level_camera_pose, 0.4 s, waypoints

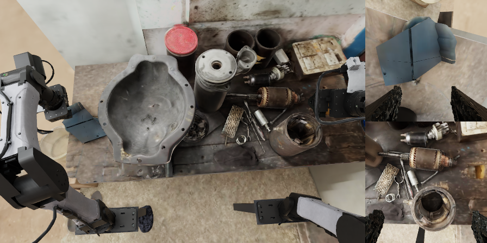R 392 554 253, -5 89 46, 100 3 6, 94. L -390 722 297, -4 99 12, -33 -12 94, 55. Camera 872, 1 94 33, 100 -1 0
R598639313495589546600503506094 L403680324496599512467488594055

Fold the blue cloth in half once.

L402680325496599512466487593055
